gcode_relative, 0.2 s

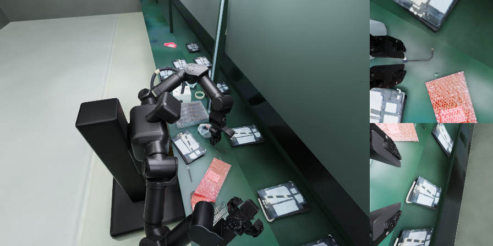R 373 -445 184, 75 29 -60, 38 -93 2, 82. L 393 25 54, 5 -9 -99, -88 -48 0, 14. Camera 34 -578 1019, 15 65 -75, 97 -24 -1

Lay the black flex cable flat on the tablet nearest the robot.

T2 G91 G1 X0.4 Y0.4 Z-0.2 A0.0 B0.0 C0.0 S13.0
